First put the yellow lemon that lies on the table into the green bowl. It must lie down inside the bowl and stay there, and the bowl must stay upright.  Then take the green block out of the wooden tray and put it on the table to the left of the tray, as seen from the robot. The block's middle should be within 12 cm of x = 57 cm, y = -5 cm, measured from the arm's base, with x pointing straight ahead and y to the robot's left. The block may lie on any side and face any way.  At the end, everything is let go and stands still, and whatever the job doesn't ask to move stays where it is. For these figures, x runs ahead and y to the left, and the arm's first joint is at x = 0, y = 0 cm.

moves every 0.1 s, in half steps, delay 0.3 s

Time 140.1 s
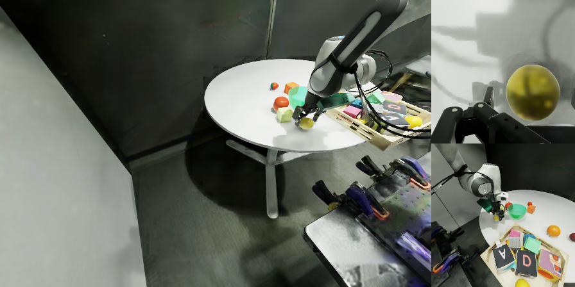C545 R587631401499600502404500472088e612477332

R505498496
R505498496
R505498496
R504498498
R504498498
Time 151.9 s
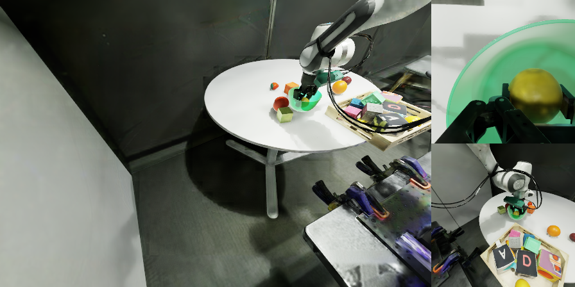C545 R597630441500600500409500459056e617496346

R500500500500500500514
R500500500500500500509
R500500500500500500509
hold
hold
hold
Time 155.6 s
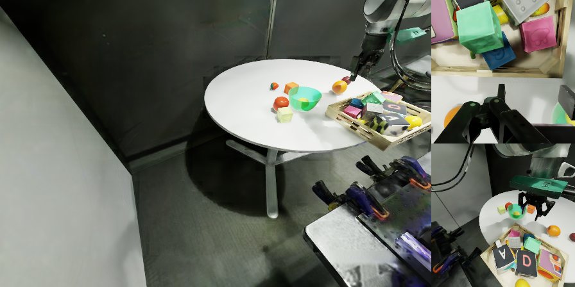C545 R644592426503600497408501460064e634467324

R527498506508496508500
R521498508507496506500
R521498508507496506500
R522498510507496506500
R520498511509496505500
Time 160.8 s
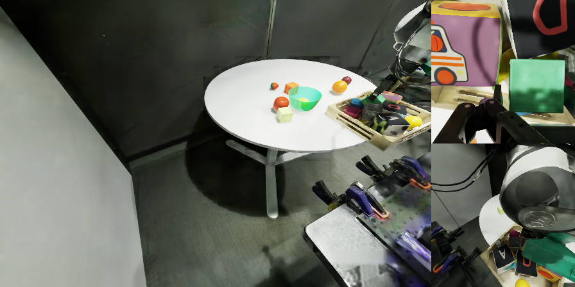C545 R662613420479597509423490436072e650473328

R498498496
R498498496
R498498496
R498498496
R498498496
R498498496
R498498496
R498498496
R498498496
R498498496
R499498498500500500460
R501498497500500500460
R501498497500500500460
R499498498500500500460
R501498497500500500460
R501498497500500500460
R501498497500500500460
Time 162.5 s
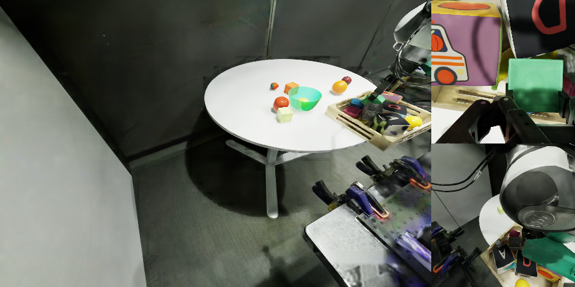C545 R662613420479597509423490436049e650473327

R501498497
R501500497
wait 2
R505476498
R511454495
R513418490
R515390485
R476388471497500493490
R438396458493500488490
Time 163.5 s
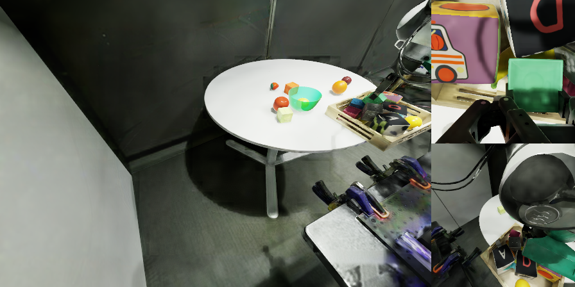C545 R663608419479597509424489436049e649471325

R412434454488500483490
R399468455487502482490
R405492459487502480490
R437504471488504483490
R444506477490504483490
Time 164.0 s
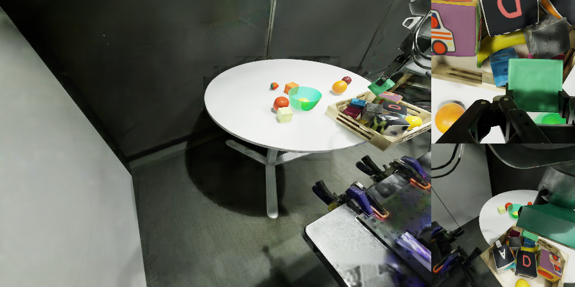C545 R652591414482598506424490435049e642462315

R443504479490504483490
R431502478489504481490
R443498484493504484490
R438496484493504484490
R435496483493504484490
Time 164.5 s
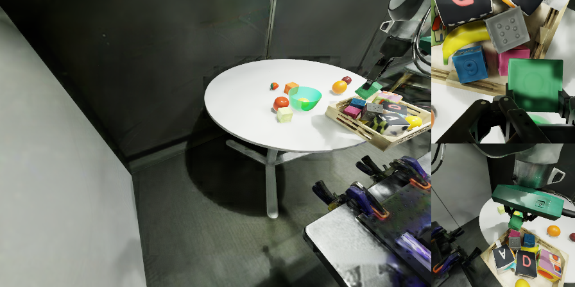C545 R637592408490599498424491436049e636460312

R426498480490504483490
R439498485493504484490
R435498487493504484490
R433498488493504484490
R424498486492504482490
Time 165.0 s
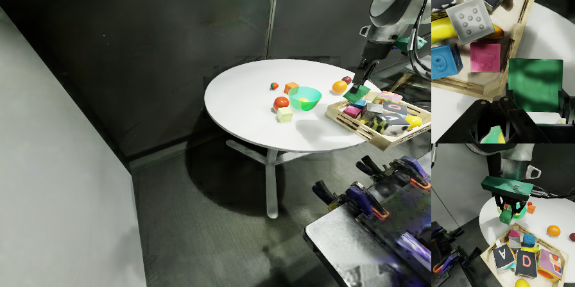C545 R623593403497600491423492436049e631459311

R437496495495502483490
R434498499495502483490
R430500500495502483490
R421502500492504482490
R435506507495504485490
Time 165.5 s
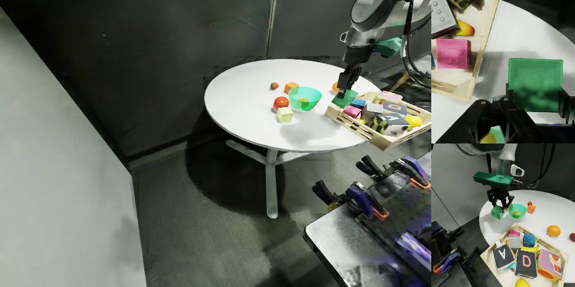C545 R609593397504599485423494437049e626459311

R432522510495504483490
R432540510492504482490
R425552509491502480490
R437548517494502485490
R448564521497502488490
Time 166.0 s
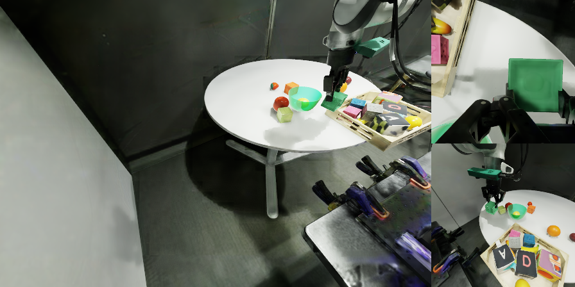C545 R597593392512597480422496437049e622460313

R458578523498504490490
R461592521500504491490
R467580525501504493490
R472582530504502494490
R480580535507502495490
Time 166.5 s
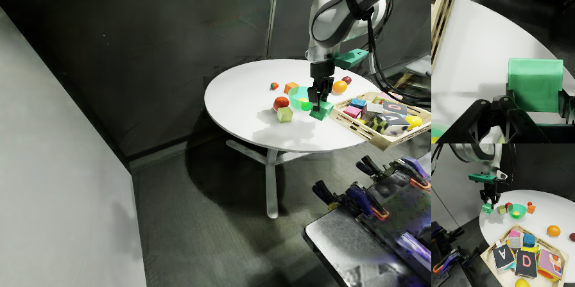C545 R587604388517595474422496437049e617466320

R485578535507502495490
R489574533507504495490
R489560535507504495490
R491552535509502496490
R492546536509502496490
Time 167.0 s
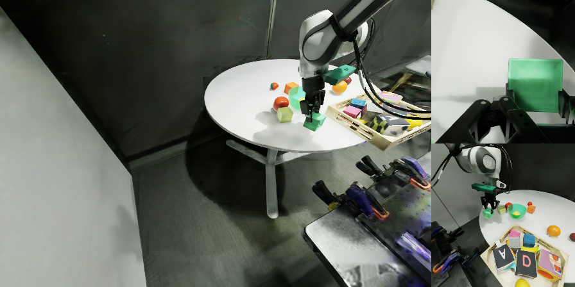C545 R585615387517595473422496437049e615471327

R493542534508502494490
R492540532507502495490
R492540532507502495490
R493540534508502494490
R495542533508502494490
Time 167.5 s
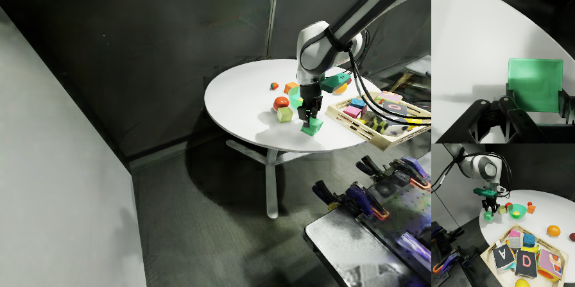C545 R584619388517595473422496437049e615474330

R494536531509502496490
R494530531507502497490
R494524531507502497490
R496522530507502495490
R496520530507502495490
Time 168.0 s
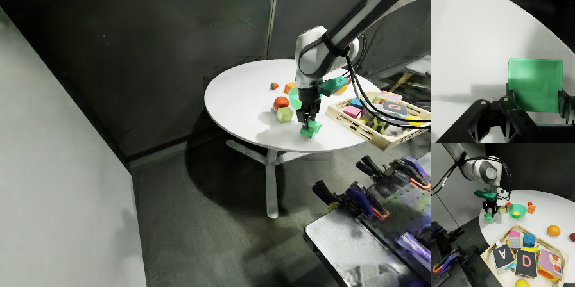C545 R584622388517595473422496437049e614476331

R495522528507502495490
R493520525507502497490
R495516518
R498510510
R500502504
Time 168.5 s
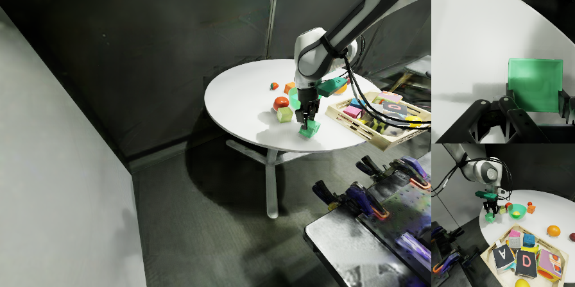C545 R584624391518595475422499438049e613477333

hold
R502494499
R501494497
R503494497
R502496495
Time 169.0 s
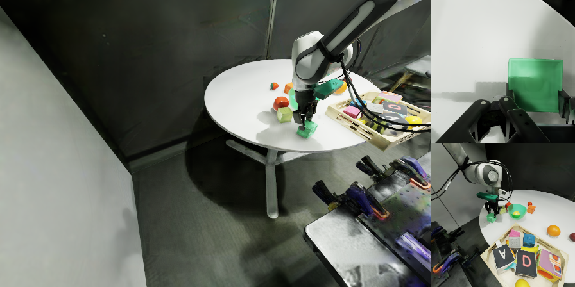C545 R583626392519595476421500438049e612479334

R502496495
R502496495
R502496495
R502496495
R502496495
R502496495
R502496495
R503496497
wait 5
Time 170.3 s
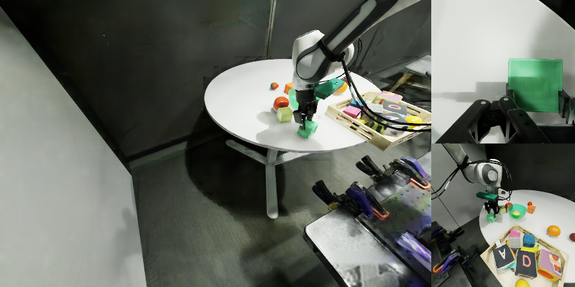C545 R584625392519595476421500438049e613478333

R498502501500500500540
R498502501500500500540
R498502501500500500540
R498502501500500500532
R498502501500500500522
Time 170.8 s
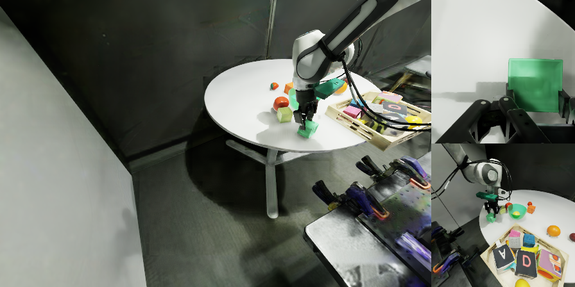C545 R584625392519595476422500438056e613478333

R500502500500500500513
hold
hold
hold
hold
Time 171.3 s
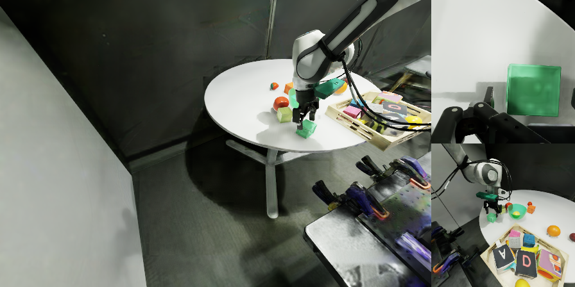C545 R584625392519595476422500438088e613477333

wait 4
R497478503
R494454507
R491418510
R490388511
R487370510
R482362508
R485400500495500502500
R487438495493498503500
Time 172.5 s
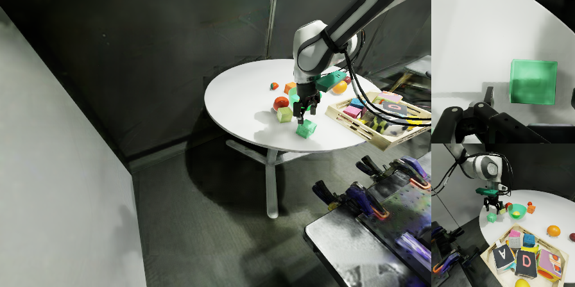C545 R583614395520596478422502438088e613474329

R491474491491498504500
R493492490491498504500
R491496491491500504500
R492496492491500504500
R492496497493500503500
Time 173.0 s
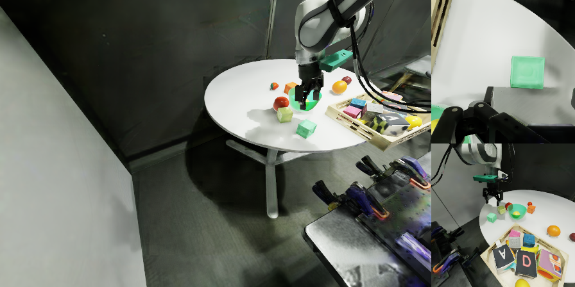C545 R582602396521596479422503438088e614468323

R494496501
R493498505
R495502504
R497504503
R498506501
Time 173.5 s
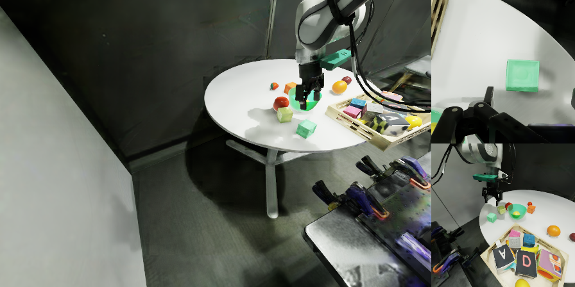C545 R582601395519595476422500438088e615469324

hold
hold
hold
hold
hold
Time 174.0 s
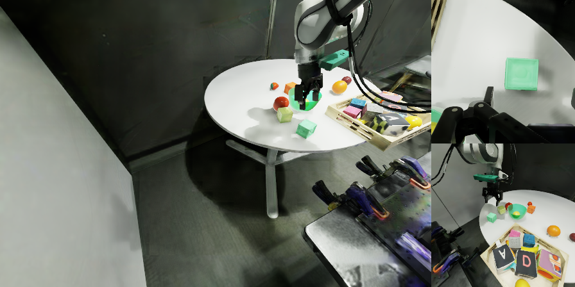C545 R581602395519595475422499438088e615469324

hold
hold
hold
hold
hold
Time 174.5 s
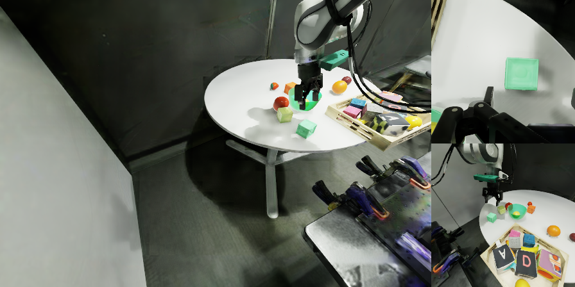C545 R581602395519595475422499438088e615469324

hold
hold
hold
hold
hold
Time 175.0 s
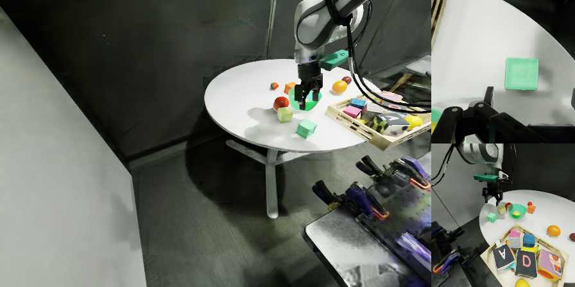C545 R581602395519595475422499438088e615469324

done
